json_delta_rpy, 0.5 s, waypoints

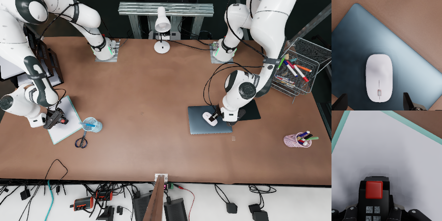R 608 -729 24, 0 -1 -100, 89 -46 0, 36. L 585 350 126, 0 0 -100, 68 -73 0, 81. Camera 832 30 931, -32 0 -95, -1 100 0

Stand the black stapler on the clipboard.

{"right": {"position": {"x": -0.3, "y": 0.0, "z": 71.0}, "rotation": {"roll": 1.0, "pitch": 0.0, "yaw": 0.0}, "grip": 0.70}, "left": {"position": {"x": 0.1, "y": 0.0, "z": -0.1}, "rotation": {"roll": 0.1, "pitch": 0.0, "yaw": 0.1}, "grip": 0.92}}
